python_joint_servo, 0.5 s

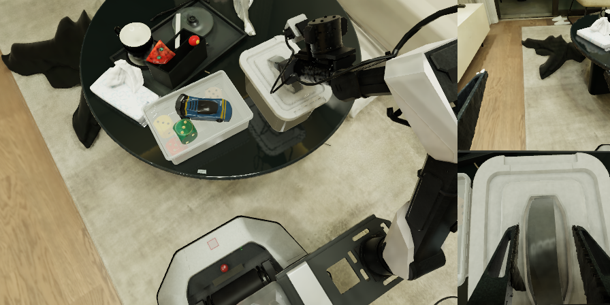R joints -6 119 -63 -17 3 -3, 495 -372 180, 77 -2 -64, -2 -100 0, 43. L joints 2 1 0 -1 -1 0, 123 328 265, 100 1 -2, 1 -100 -3, 101. Camera 162 -23 742, 32 -18 -93, -49 -87 0
right.servo_j([-0.096, 2.072, -1.091, -0.294, 0.054, -0.051])
right.gripper.move(0.043)
left.servo_j([0.029, 0.015, 0.005, -0.021, -0.011, 0.008])
left.gripper.move(0.101)

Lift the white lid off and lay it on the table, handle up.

right.servo_j([-0.093, 2.097, -1.080, -0.320, 0.057, -0.054])
right.gripper.move(0.000)
